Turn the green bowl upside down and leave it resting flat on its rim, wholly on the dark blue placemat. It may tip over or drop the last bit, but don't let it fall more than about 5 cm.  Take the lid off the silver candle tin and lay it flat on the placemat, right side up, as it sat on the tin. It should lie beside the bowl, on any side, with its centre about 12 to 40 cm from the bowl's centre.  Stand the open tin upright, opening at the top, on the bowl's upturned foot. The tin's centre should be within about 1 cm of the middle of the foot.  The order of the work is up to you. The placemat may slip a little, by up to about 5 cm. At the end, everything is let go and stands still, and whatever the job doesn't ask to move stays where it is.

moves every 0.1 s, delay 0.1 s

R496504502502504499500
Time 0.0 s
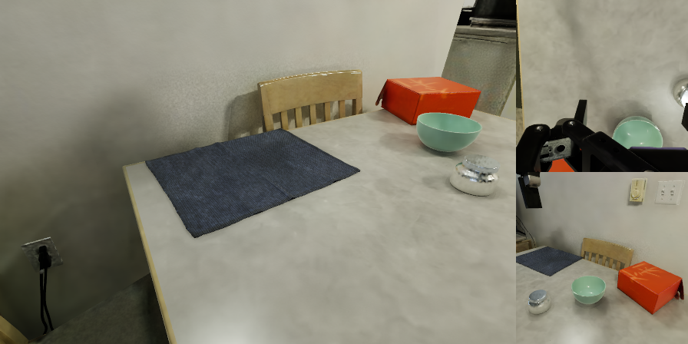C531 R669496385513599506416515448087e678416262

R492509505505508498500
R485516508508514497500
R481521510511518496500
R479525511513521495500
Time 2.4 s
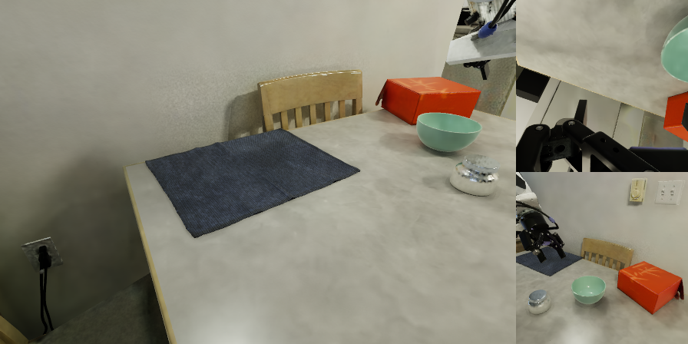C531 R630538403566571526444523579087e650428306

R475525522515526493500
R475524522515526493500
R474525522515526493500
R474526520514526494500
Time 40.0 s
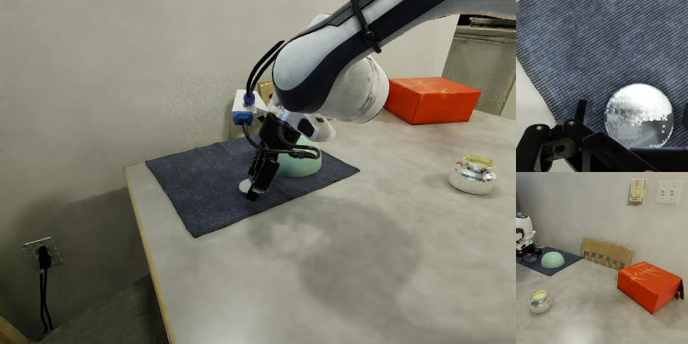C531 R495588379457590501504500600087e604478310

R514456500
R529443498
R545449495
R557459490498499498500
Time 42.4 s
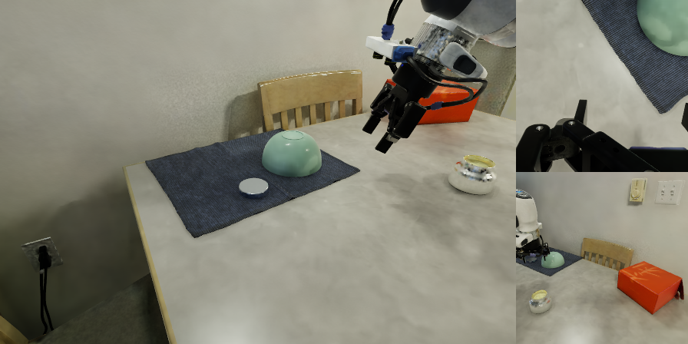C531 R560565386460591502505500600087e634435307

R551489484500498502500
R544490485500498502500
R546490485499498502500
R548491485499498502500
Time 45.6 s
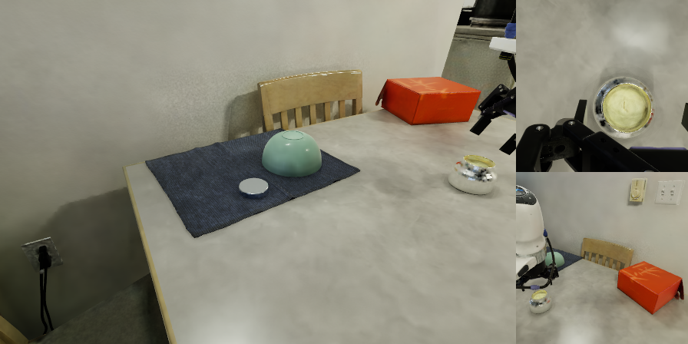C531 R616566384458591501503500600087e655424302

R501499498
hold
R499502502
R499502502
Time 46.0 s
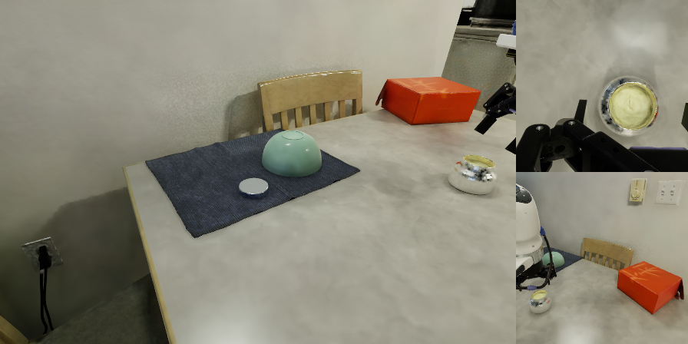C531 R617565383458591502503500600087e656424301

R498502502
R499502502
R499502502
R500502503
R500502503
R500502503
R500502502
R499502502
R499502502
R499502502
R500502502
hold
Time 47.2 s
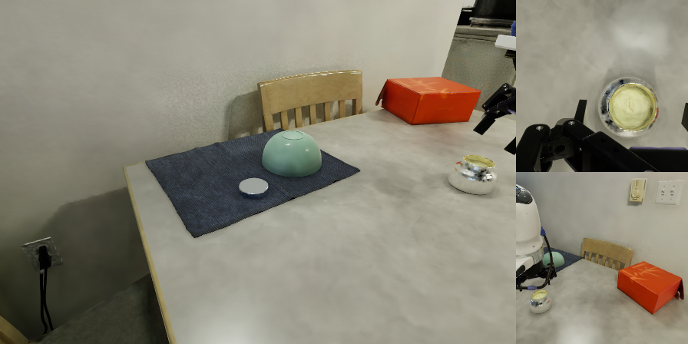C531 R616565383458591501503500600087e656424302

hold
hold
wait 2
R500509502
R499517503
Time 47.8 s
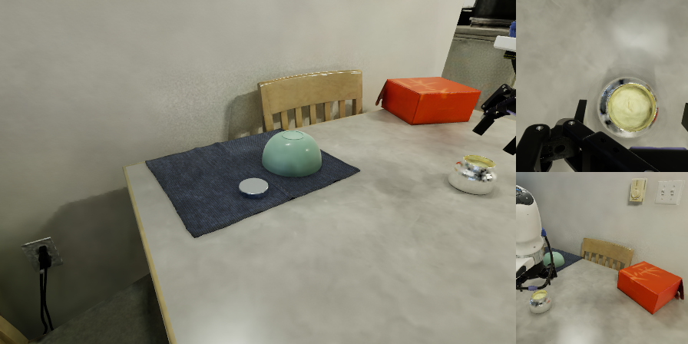C531 R616566384458591501504500600087e655424303

R499520504
R500523504
R500521504
R501518504
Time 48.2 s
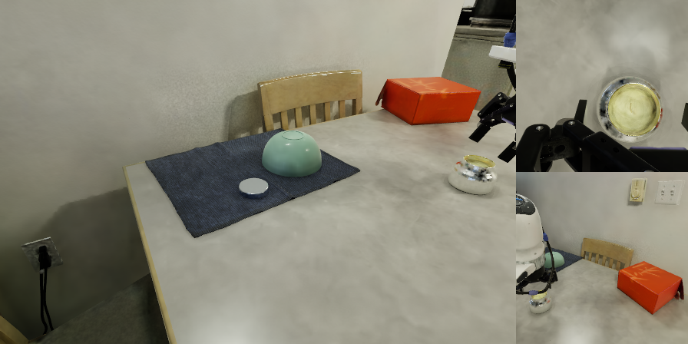C531 R616571384458591501505501600087e653426306

R501515503
R501512503
R501509503
R501508502
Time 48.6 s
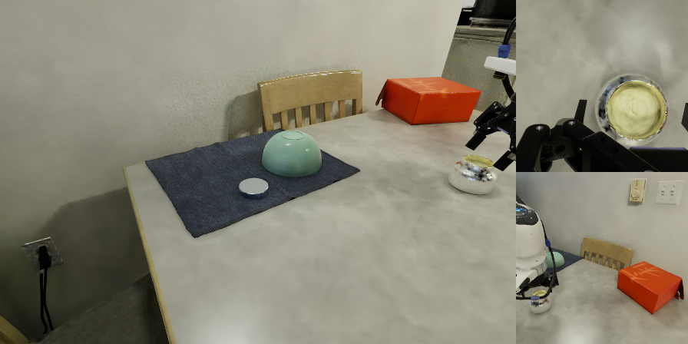C531 R616575384458591501505501600087e652429309

R501508502
R501507502
R501507502
R501505502501498500460
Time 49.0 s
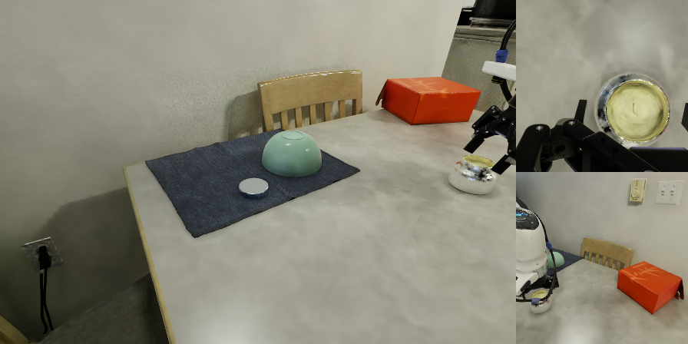C531 R616577384458591501505501600087e651430310

R501503502501498500460
R501502501501499500460
R501501501501499500460
R501500500501499500460
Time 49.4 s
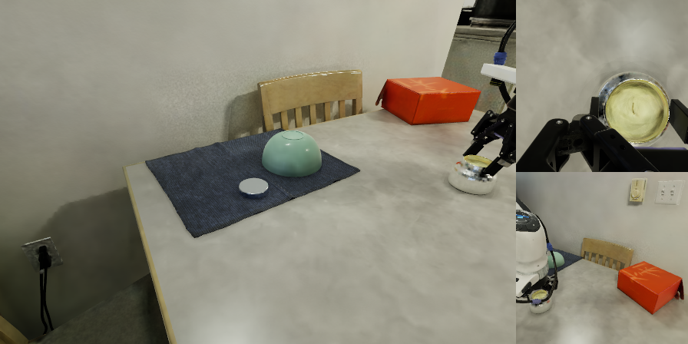C531 R616578385458591501505501600058e651430311

R501500500501498500460
R501500500501499500460
R501500500501499500460
hold
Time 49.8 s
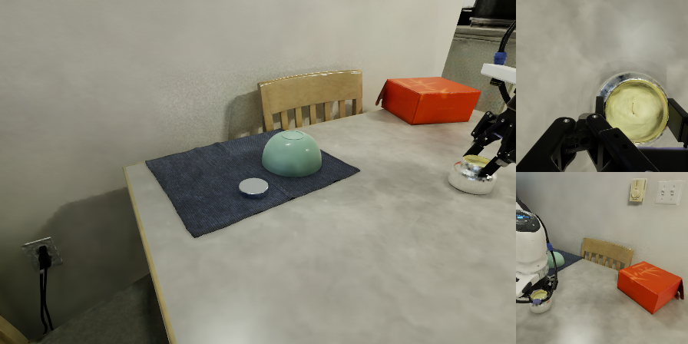C531 R616578385457590501504501600059e651430311

hold
hold
hold
hold
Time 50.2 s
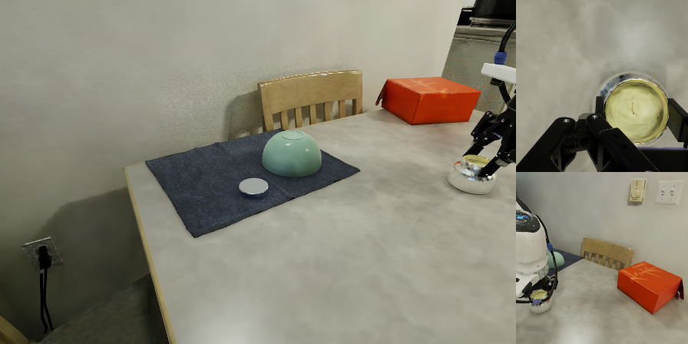C531 R616578385457590501503500600059e651430311

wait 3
R501489500
R501476500
R489461503
R476446505
R463445506
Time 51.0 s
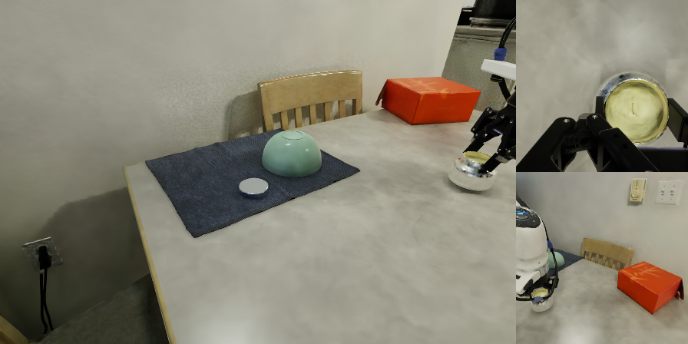C531 R615574387459591502502498600059e652429309

R454451505
R452460504497501501490
R452470505497501500490
R452476507496501500490
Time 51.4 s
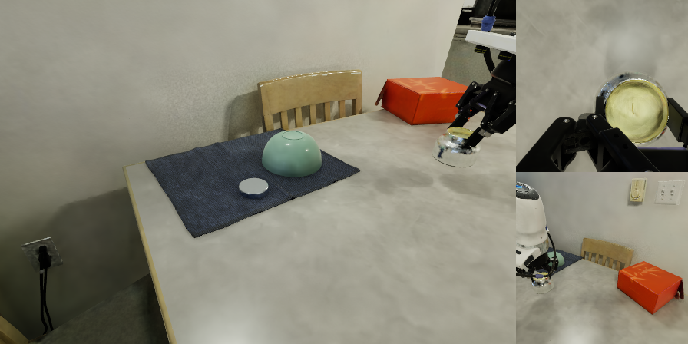C531 R600561390458591504503497600059e651426304

R451479508496501500490
R450483510496501500490
R450487512496501499490
R449489513496500499490
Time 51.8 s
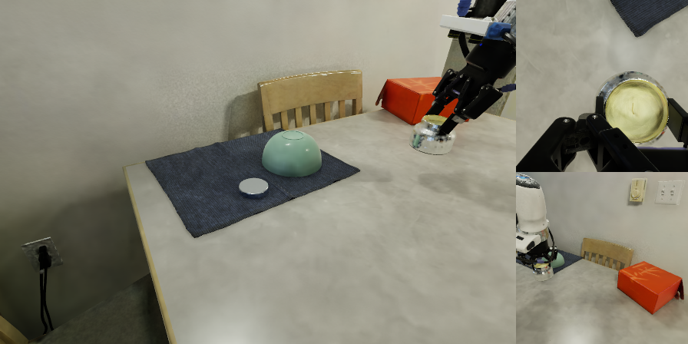C531 R588557393457590504503497600059e648427304

R448491513497500499490
R448491514497500499490
R448491514497501499490
R448491514496501499490
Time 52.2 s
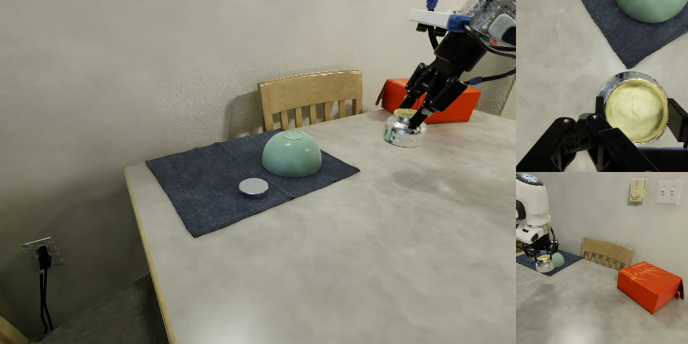C531 R574555396457590504503497600059e643431307

R447491514496501499490
R447491515497501498490
R447491515497501498490
R447492515497501498490
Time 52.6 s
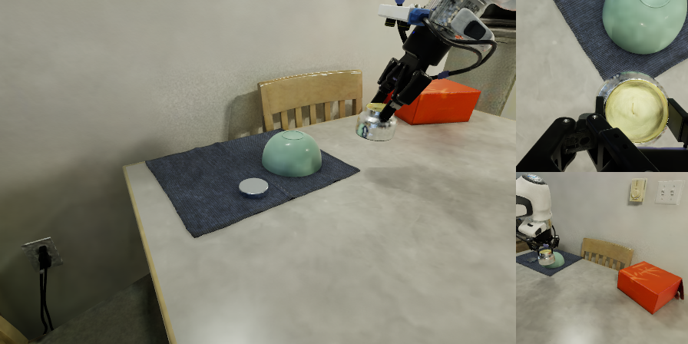C531 R560553400456590503503498600059e637435310

R447493515497500498490
R447495515497500498490
R447496516498501498490
R447497516498501497490
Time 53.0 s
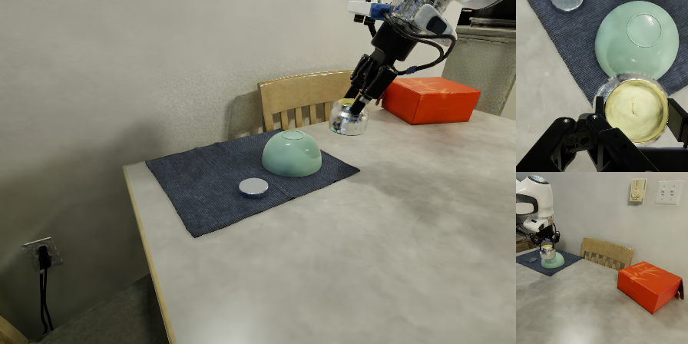C531 R546552404456590503503498600059e631442313

R448499515498501497490
R452500514498501497490
R458501513498501497490
R465501512498501497490
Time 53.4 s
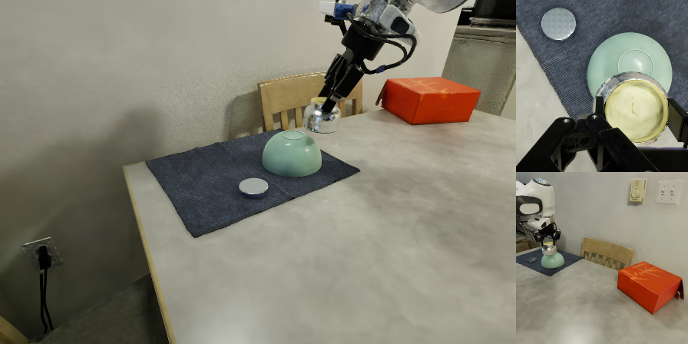C531 R532553408455589502503499600059e625450317

R473499510499500496490
R478498508499500496490
R481497506499501496490
R482496504499501496490
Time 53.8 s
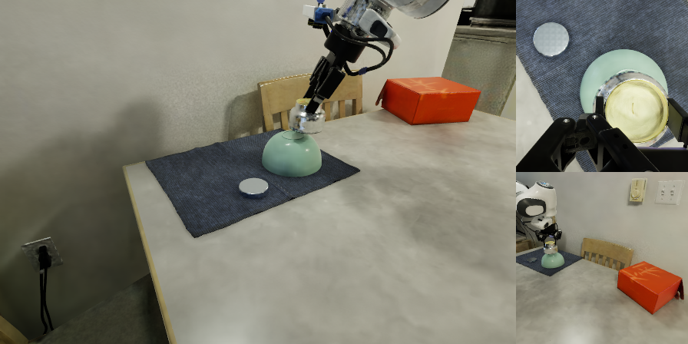C531 R527554410455589502503499600059e622456319

R484496503499501496490
R485496502499501496490
R486496502499501496490
R486496502499501496490
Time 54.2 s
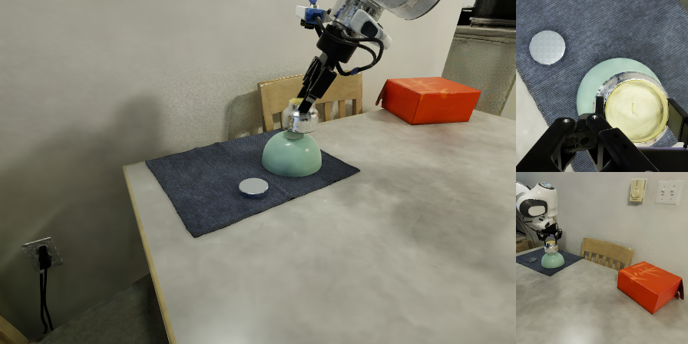C531 R523554412455589501503500600059e620459320

R488496501499500496490
R491496500500500496490
R494495499500501496490
R495495498499501496490
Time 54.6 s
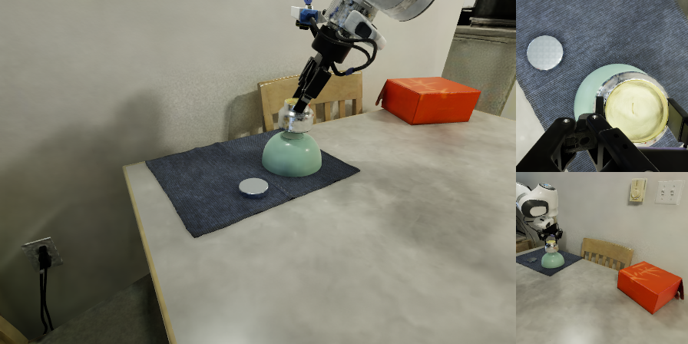C531 R521554412454589501503500600059e619461321

R496494497499501496490
R496494497499501496490
R496495498500501496490
R497497498
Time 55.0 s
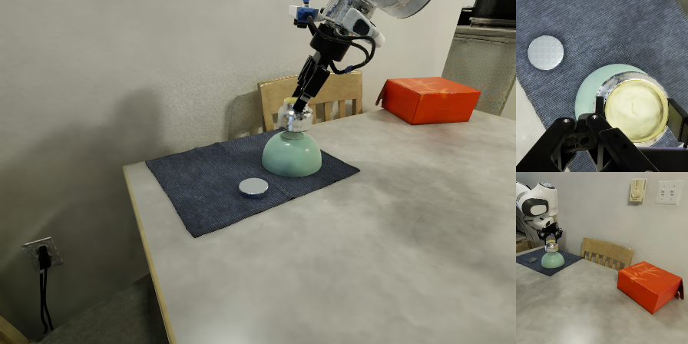C531 R521553412457590501503500600059e619462320

hold
hold
R502502501
R502501501
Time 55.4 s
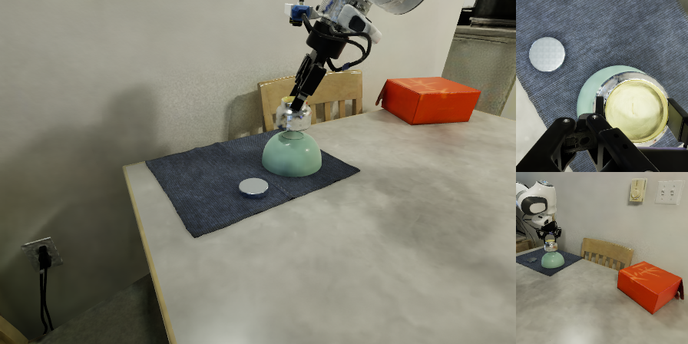C531 R520553411458591502503500600059e618462320

hold
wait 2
R500503500
R500507499
R500510499
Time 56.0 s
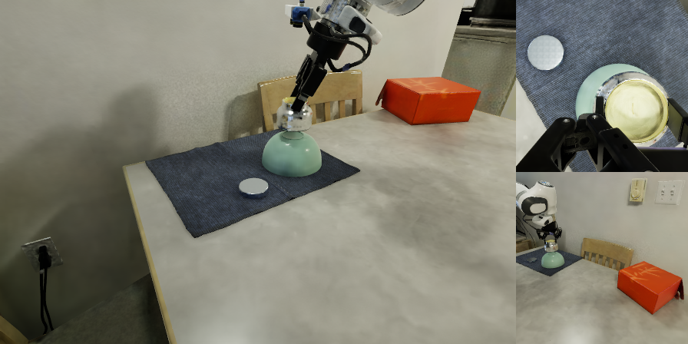C531 R520554412459591502504500600059e618463320

R499512500
R499512500
R498511501
R497510501
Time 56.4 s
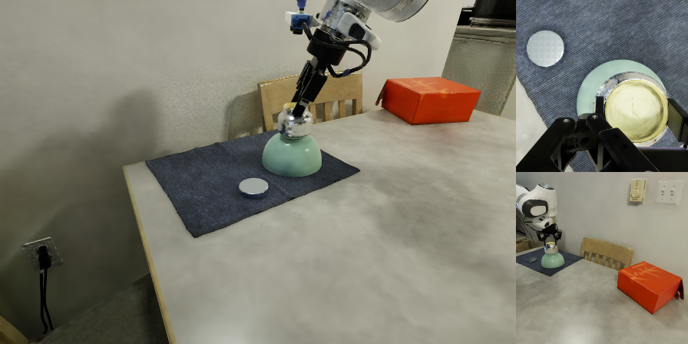C531 R521557411460592501504501600059e617464320

R496507502
R496504502
R495501502501500503490
R495500502501499503490
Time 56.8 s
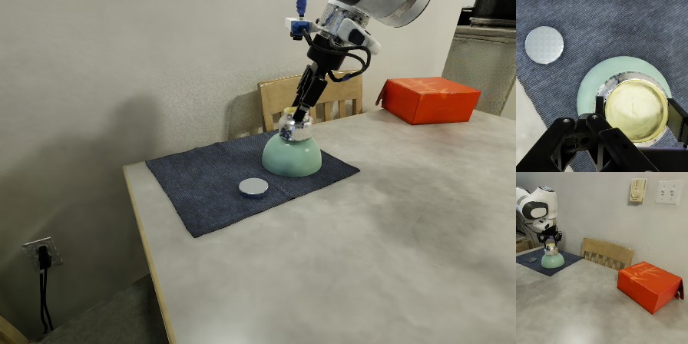C531 R522559411460592500504501600059e617465320

R495499502501499503490
R495500502501499503490
R496500502
R497500501
hold
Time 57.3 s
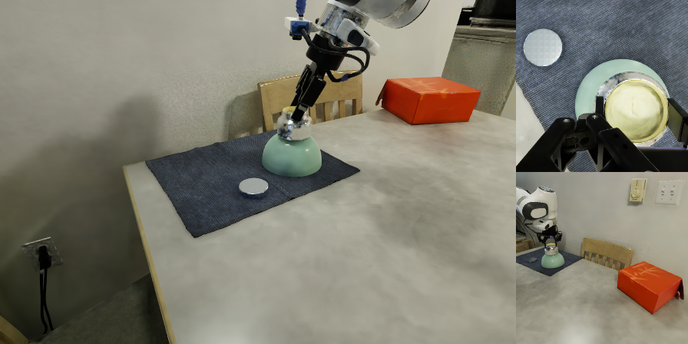C531 R521559411459591501503500600059e617465321

hold
hold
hold
hold
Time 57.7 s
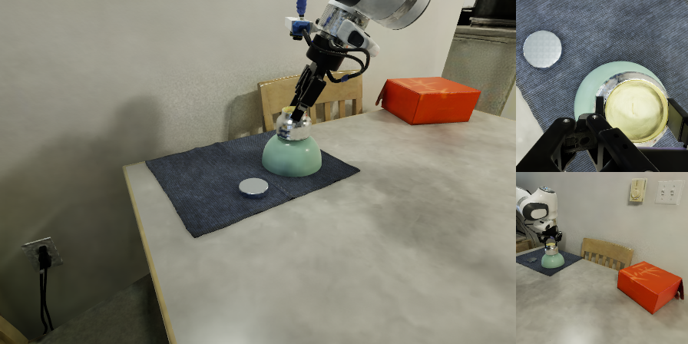C531 R520559411458591501503500600059e617465321

hold
hold
R500500500500501500529
R500500500500501500529
R501500500500500500529
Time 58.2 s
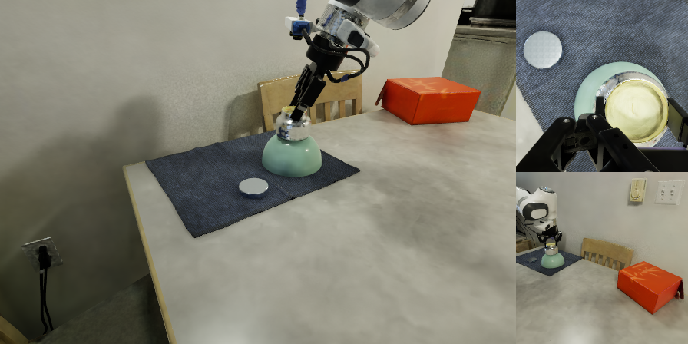C531 R520558412457590501503500600065e617465321

R501501499500500499522
R502503498500500499514
R502503498500500499505
R502503498
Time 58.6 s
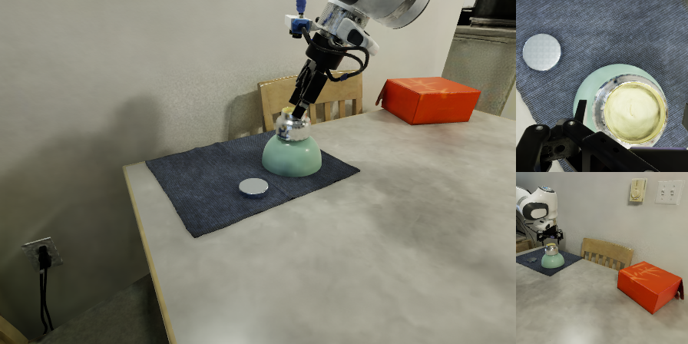C531 R520558412457590501503500600087e617465321

R502503498
R502503498
R502503498
R502502499
hold
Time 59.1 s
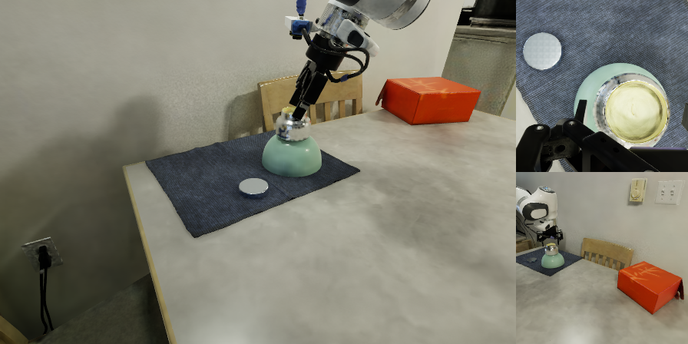C531 R520559411457590501503500600087e617465321

hold
R501487500
R501475501
R505456500
R510441500
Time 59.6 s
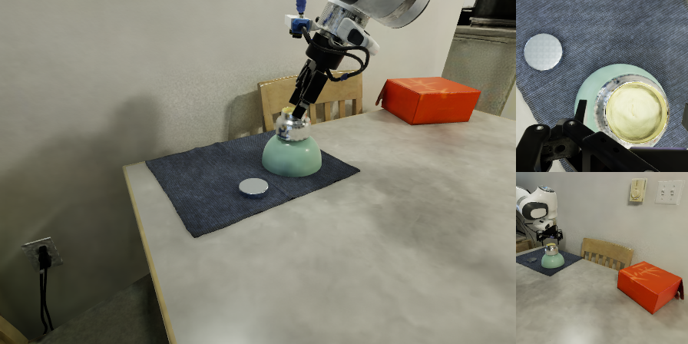C531 R519553412456590502503499600087e618462320

R515439497
R519444495498501498500
R517464493497501497500
R514482493497501497500
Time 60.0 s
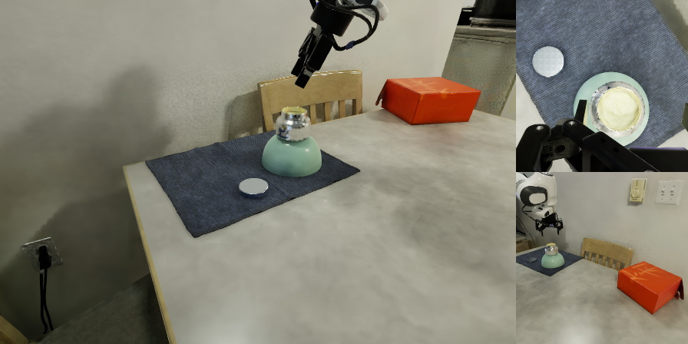C531 R521538413455589502502498600087e620457318

R511495493498501497500
R509500494498501497500
R509500495498501497500
R507497496499501497500
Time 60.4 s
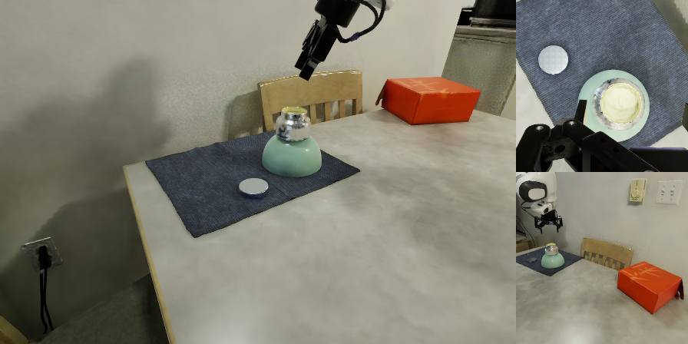C531 R522538412456590502502499600087e621455317

R506496496
R504496497
R503497497
R502499499
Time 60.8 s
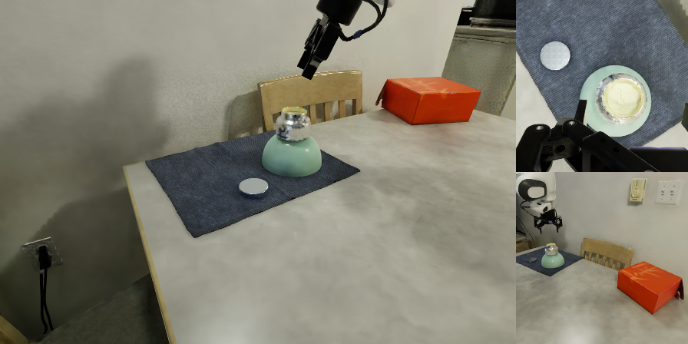C531 R524537411458591501503500600087e622454317

hold
hold
hold
hold
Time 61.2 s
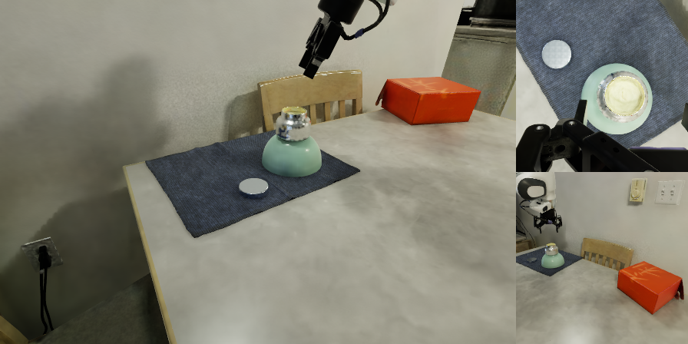C531 R524537411458591501503500600087e622453317

hold
hold
hold
hold
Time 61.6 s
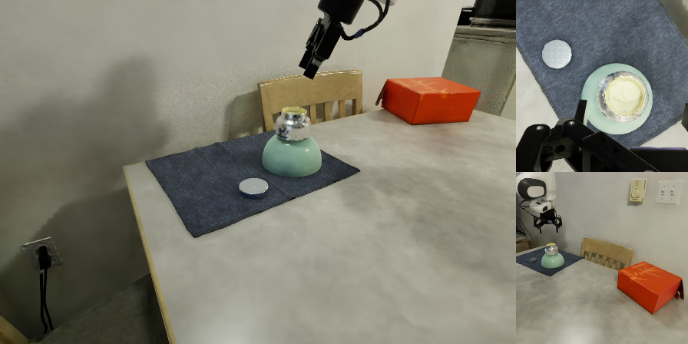C531 R524537411458591501503500600087e622453317

hold
hold
hold
hold
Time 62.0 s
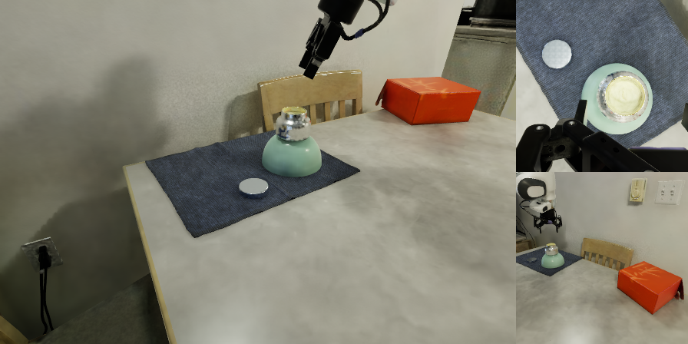C531 R524537411458591501503500600087e622453317

hold
hold
hold
hold
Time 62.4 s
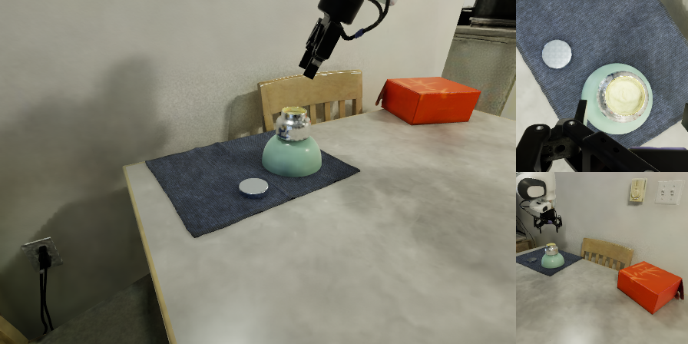C531 R524537411458591501503500600087e622453317

done
